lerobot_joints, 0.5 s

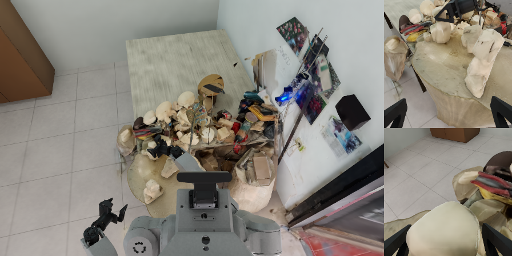R joints -24 6 42 70 -16 -28 17, 613 313 133, 43 82 -38, 82 -53 -21, 74. L joints -45 -4 55 -134 11 20 69, 214 434 235, 84 -33 -43, -37 -93 -1, 89. Camera -142 28 1487, 56 2 -83, 1 -100 -1
{"right_j1.pos": -24.1, "right_j2.pos": 5.7, "right_j3.pos": 41.6, "right_j4.pos": 70.3, "right_j5.pos": -15.9, "right_j6.pos": -27.6, "right_j7.pos": 17.3, "right_grip.pos": 82, "left_j1.pos": -45.1, "left_j2.pos": -3.6, "left_j3.pos": 55.5, "left_j4.pos": -133.8, "left_j5.pos": 10.5, "left_j6.pos": 19.9, "left_j7.pos": 68.8, "left_grip.pos": 99}

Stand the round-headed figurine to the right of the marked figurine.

{"right_j1.pos": -24.8, "right_j2.pos": 5.3, "right_j3.pos": 42.7, "right_j4.pos": 70.2, "right_j5.pos": -17.3, "right_j6.pos": -27.5, "right_j7.pos": 17.2, "right_grip.pos": 17, "left_j1.pos": -45.1, "left_j2.pos": -3.6, "left_j3.pos": 55.5, "left_j4.pos": -133.8, "left_j5.pos": 10.5, "left_j6.pos": 19.9, "left_j7.pos": 68.8, "left_grip.pos": 99}
